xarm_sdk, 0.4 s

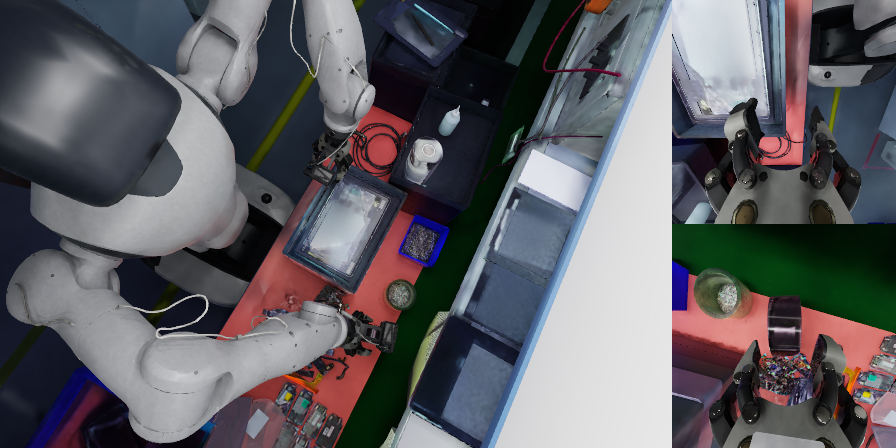R 524 -74 124, 53 15 -84, 27 -96 0, 73. L 228 250 230, -1 -38 -93, -100 2 1, 66. Camera 417 -51 1098, -11 21 -97, 88 47 0
right.set_servo_cartesian([524.0, -74.3, 124.2, -179.9, -33.1, 15.7])
right.set_gripper_position(513)
left.set_servo_cartesian([228.2, 250.4, 230.4, 179.7, -22.2, -90.7])
left.set_gripper_position(462)

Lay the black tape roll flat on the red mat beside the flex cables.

right.set_servo_cartesian([524.5, -73.1, 101.5, -180.1, -33.2, 16.0])
right.set_gripper_position(518)
left.set_servo_cartesian([228.0, 250.5, 230.4, 179.7, -22.2, -90.8])
left.set_gripper_position(468)
